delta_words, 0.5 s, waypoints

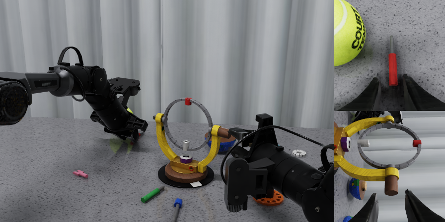R 125 282 664, -40 -1 92, 0 -100 -1, 27. L -92 374 920, 29 77 57, 89 0 -46, 24. Camera 391, 0 32 95, 100 0 0

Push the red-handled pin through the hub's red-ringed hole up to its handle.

R right 0 open 1 L right 1 down 3 away 3 tipaway 0 open 1
